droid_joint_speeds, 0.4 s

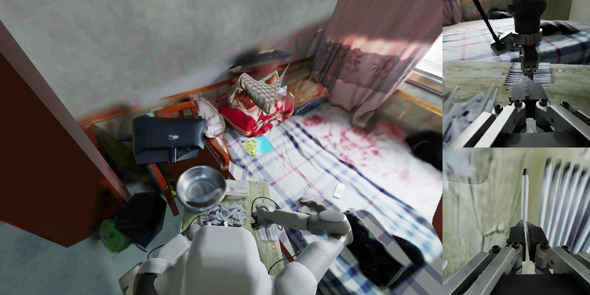R joints 18 42 -96 97 125 -34 34, 377 -221 18, -1 2 -100, 32 -95 -2, 7. L joints 60 -61 12 -93 -15 -5 33, 358 -108 128, 29 -92 -26, -95 -30 -1, 0. Camera -46 6 1327, 66 4 -75, 8 -100 2

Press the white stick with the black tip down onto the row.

[0.01, 0.02, -0.04, -0.01, 0.00, 0.04, -0.02, 0.80, -0.01, -0.01, 0.01, 0.01, 0.01, -0.01, 0.00, 1.00]
